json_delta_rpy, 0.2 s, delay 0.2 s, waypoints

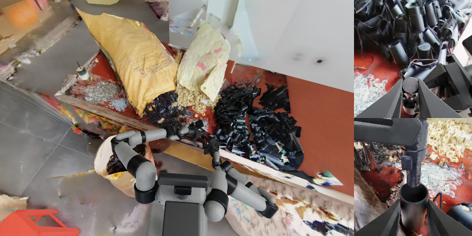R 396 -138 43, 84 50 -20, 51 -86 0, 31. L 406 -125 123, 24 -87 -43, -96 -26 0, 18. Camera -163 20 1174, 53 3 -85, 7 -100 1

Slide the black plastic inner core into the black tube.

{"right": {"position": {"x": 0.2, "y": -0.1, "z": 0.2}, "rotation": {"roll": -0.1, "pitch": 0.6, "yaw": 0.1}, "grip": 0.27}, "left": {"position": {"x": -0.2, "y": -1.2, "z": -16.5}, "rotation": {"roll": 0.2, "pitch": 0.1, "yaw": 0.0}, "grip": 0.14}}
